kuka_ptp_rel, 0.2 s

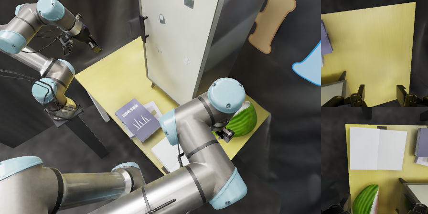R joints 71 -117 113 -98 -84 -19, 383 -339 448, 23 4 -97, -2 100 3, 88. L joints 37 -135 125 -88 -64 -42, 330 356 429, 43 16 -89, 11 97 23, 58. Camera 63 -415 1064, 35 38 -86, 73 -68 0

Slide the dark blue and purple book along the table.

R: PTP_REL {A1 7.25, A2 5.15, A3 1.00, A4 -2.85, A5 -0.95, A6 7.23}
L: PTP_REL {A1 -14.47, A2 2.40, A3 4.06, A4 6.98, A5 1.62, A6 -11.81}
L: GRIP(57.2)
